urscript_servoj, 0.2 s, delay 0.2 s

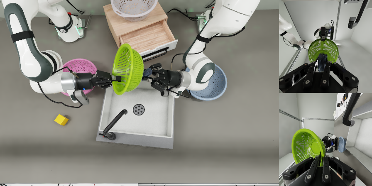R joints 24 18 -8 -113 98 101 -43, 541 -91 373, -7 100 -6, 5 -5 -100, 11. L joints -19 31 -8 -115 -128 83 -27, 530 27 389, 8 -86 50, 100 9 0, 31. Camera 843 23 1026, -34 -3 -94, 1 100 -4
servoj([0.4232, 0.3066, -0.1417, -1.9715, 1.7086, 1.7590, -0.7481]) # right
rq_move(224) # right
servoj([-0.3253, 0.5401, -0.1360, -2.0076, -2.2410, 1.4427, -0.4636]) # left
rq_move(166) # left

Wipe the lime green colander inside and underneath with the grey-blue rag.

servoj([0.4240, 0.2991, -0.1412, -1.9810, 1.7092, 1.7621, -0.7487]) # right
rq_move(255) # right
servoj([-0.3264, 0.5384, -0.1310, -2.0074, -2.2392, 1.4414, -0.4745]) # left
rq_move(255) # left
